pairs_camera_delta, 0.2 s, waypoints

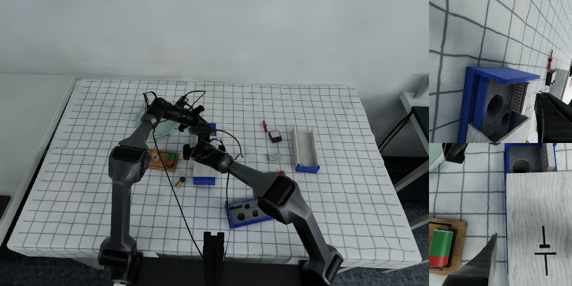R -39 36 1002, -2 5 100, 100 2 2, 99. L -41 -80 1066, 73 20 66, 64 -56 -53, 0. Camera 928, 1 -56 -83

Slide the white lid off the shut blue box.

R: position x=+1 y=+5 z=+18 rotation rx=-0.6 ry=+0.7 rz=-0.2 grip=+1 | L: rotation rx=-0.1 ry=+0.0 rz=+0.0
